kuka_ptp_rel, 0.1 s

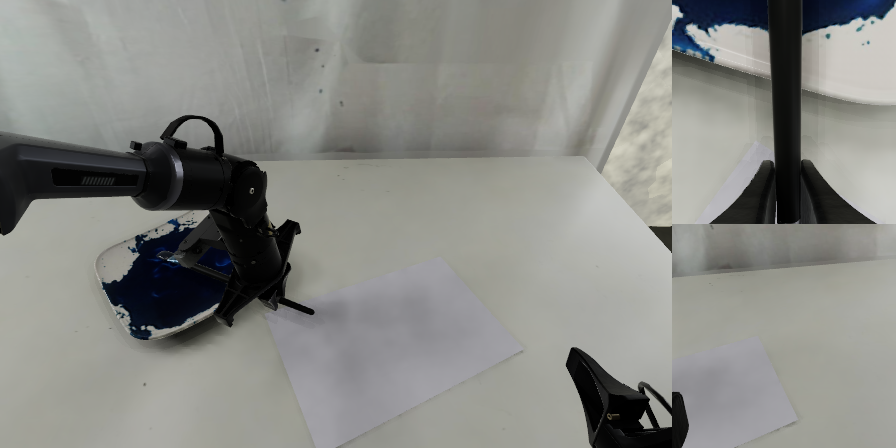R joints -1 0 1 0 20 6, 178 -280 165, 96 10 -28, 8 -99 -9, 100. L joints -32 122 -83 -3 46 -94, 368 72 32, 13 -6 -99, 87 -48 14, 10. Camera -5 -36 486, 76 2 -65, 0 -100 -4

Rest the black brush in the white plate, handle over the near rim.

L: PTP_REL {A1 -0.02, A2 -0.02, A3 0.00, A4 0.01, A5 0.05, A6 -0.03}
L: GRIP(0.0)
